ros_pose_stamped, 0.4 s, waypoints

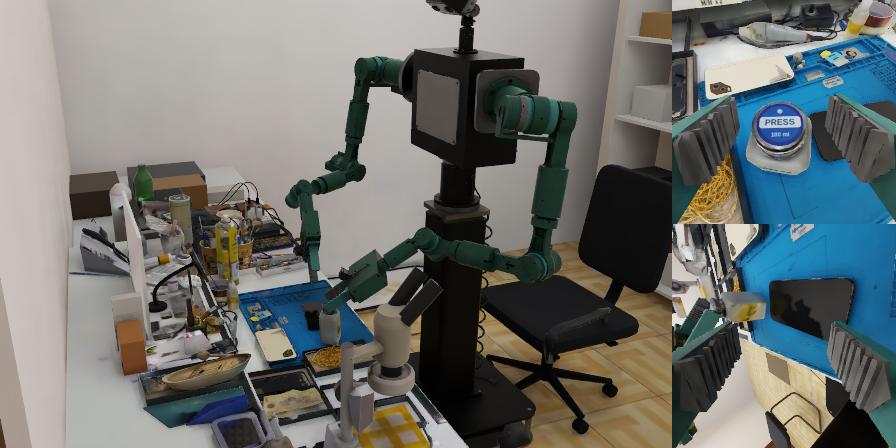R 382 -40 107, 14 76 -63, -11 -62 -77, 60. L 407 173 119, 75 -29 -60, -35 -94 1, 60. Camera 937 1680 915, -32 -88 -34, -94 34 0
right_pose: {position: {x: 0.3815, y: -0.0399, z: 0.1072}, orientation: {x: -0.900, y: 0.081, z: -0.039, w: 0.426}}
right_gripper: {position: 0.0601}
left_pose: {position: {x: 0.4075, y: 0.1725, z: 0.1191}, orientation: {x: 0.881, y: -0.159, z: 0.439, w: 0.085}}
left_gripper: {position: 0.0596}

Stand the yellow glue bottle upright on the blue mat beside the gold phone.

right_pose: {position: {x: 0.3827, y: -0.0386, z: 0.1087}, orientation: {x: -0.902, y: 0.083, z: -0.036, w: 0.422}}
right_gripper: {position: 0.0595}
left_pose: {position: {x: 0.3780, y: 0.1907, z: 0.1553}, orientation: {x: 0.885, y: -0.157, z: 0.430, w: 0.081}}
left_gripper: {position: 0.0603}
